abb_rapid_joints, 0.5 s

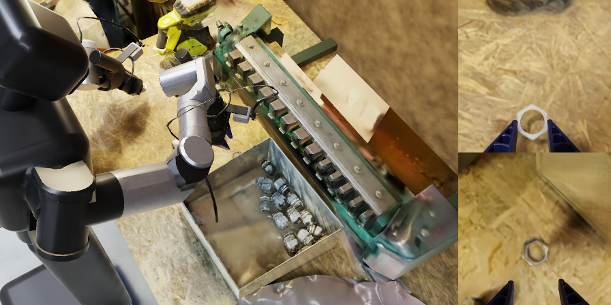R joints -74 -13 60 -69 -39 96 18, 452 -36 65, 32 -27 -91, -68 -73 -2, 37. L joints 5 35 -14 -133 5 84 40, 333 293 43, 55 17 -82, 33 -95 2, 26. Camera 41 -701 1281, 27 45 -85, 85 -53 0
T_ROB_R: MoveAbsJ [-74.0,-13.3,59.8,-68.7,-39.0,95.6,18.2], vmax, fine, tool0;
T_ROB_R: g_MoveTo 36.8;
T_ROB_L: MoveAbsJ [5.0,34.8,-14.1,-133.2,4.6,83.9,39.8], vmax, fine, tool0;
T_ROB_L: g_MoveTo 25.8;

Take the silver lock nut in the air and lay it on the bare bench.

T_ROB_R: MoveAbsJ [-76.2,-13.0,65.3,-63.9,-42.5,90.8,18.8], vmax, fine, tool0;
T_ROB_R: g_MoveTo 36.6;
T_ROB_L: MoveAbsJ [5.7,33.4,-17.1,-127.6,0.9,78.8,39.4], vmax, fine, tool0;
T_ROB_L: g_MoveTo 13.1;
